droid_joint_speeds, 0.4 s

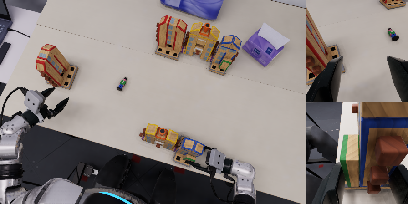R joints -37 -53 59 38 54 -35 78, 245 -114 47, -8 93 -35, 100 8 -2, 47. L joints 31 46 45 -11 -40 23 -43, 226 361 126, 91 -15 -39, -18 -98 -4, 55. Camera 137 -22 857, 26 12 -96, 43 -90 0

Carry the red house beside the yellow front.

[0.00, 0.00, 0.00, 0.00, 0.00, 0.00, 0.00, 0.96, -0.15, -0.06, 0.05, 0.25, 0.00, 0.02, 0.20, 0.32]
